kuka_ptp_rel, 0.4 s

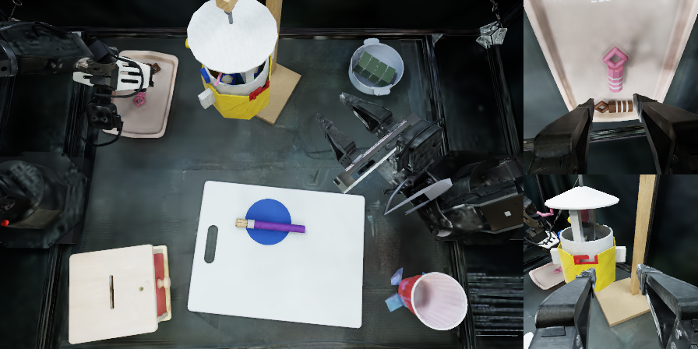R joints 18 -12 52 77 -75 -49, 95 -115 269, 77 64 -1, 64 -77 2, 40. L joints 48 -3 44 14 36 132, 260 275 61, 26 -3 -96, 11 99 -1, 39. Camera -117 2 721, 24 -2 -97, -1 -100 1

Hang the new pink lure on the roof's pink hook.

R: GRIP(40.4)
L: PTP_REL {A1 -0.02, A2 -0.11, A3 0.09, A4 0.00, A5 0.04, A6 -0.03}
L: GRIP(40.4)
